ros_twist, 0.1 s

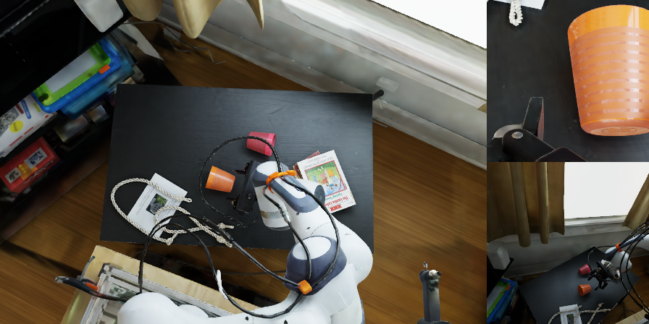R 419 45 75, -7 73 -68, 100 7 -3, 88. Camera 244 -82 1485, 18 8 -98, 35 -94 -2

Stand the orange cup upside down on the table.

twist: {linear: {x: 0.000, y: 0.000, z: 0.000}, angular: {x: -0.03, y: 0.00, z: -0.02}}
gripper: {position: 0.088}
